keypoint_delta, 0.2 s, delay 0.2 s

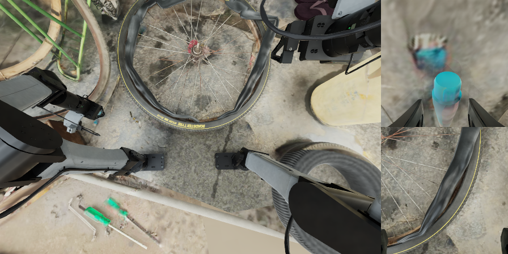R 254 257 223, 0 89 45, 100 0 0, 98. L -418 546 162, -8 100 2, -91 -8 42, 40. Camera 561, 1 98 17, 100 -1 0

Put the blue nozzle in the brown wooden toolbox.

R500500500 L500506496530503479473496505
